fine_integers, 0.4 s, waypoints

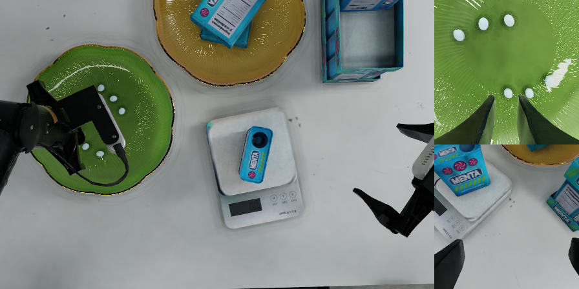R 258 -241 158, 36 53 -77, 81 -59 -2, 99. L 325 217 54, 1 -3 -100, -91 -41 1, 19. Camera 288 -29 805, 0 2 -100, -4 -100 -2
25789,-24112,15797,-23959,-12072,-8531,9909,32529,21653,5366,26164,-16952,377,1911

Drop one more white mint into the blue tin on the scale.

25790,-24113,15782,-23971,-12083,-8527,9980,32073,22034,4874,26105,-16944,97,2022
